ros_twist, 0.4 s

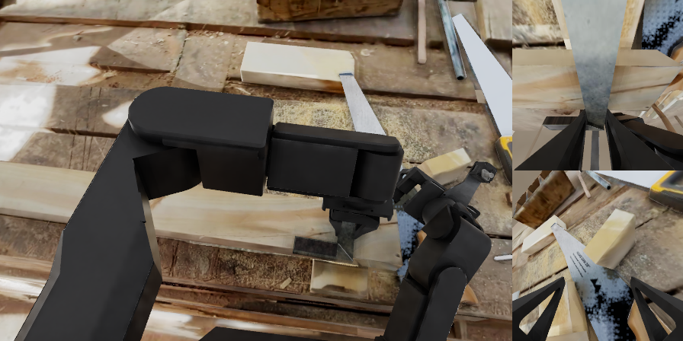R 438 -227 84, 76 2 -65, -33 -85 -41, 99. L 329 -81 126, -34 3 -94, -6 -100 -1, 27. Camera 125 13 748, 43 10 -90, 13 -99 -6

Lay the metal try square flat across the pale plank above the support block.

right_twist: {linear: {x: 0.000, y: 0.000, z: 0.000}, angular: {x: 0.00, y: 0.00, z: 0.00}}
right_gripper: {position: 0.099}
left_twist: {linear: {x: 0.009, y: -0.019, z: -0.022}, angular: {x: -0.03, y: 0.03, z: 0.02}}
left_gripper: {position: 0.000}
